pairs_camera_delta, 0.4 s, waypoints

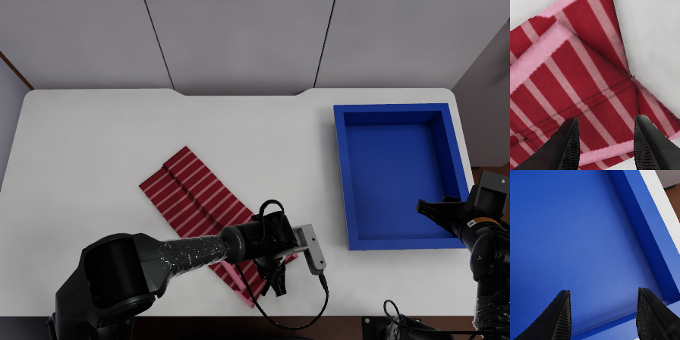R 370 66 740, 19 -23 95, 95 29 -12, 34. L 23 194 859, -5 39 92, 30 89 -36, 31. Camera 951, 0 -38 -93

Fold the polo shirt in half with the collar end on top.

R: rotation rx=+0.0 ry=-0.1 rz=+0.0 grip=+1 | L: position x=+14 y=+15 z=+0 rotation rx=-0.2 ry=-1.7 rz=-6.5 grip=-1
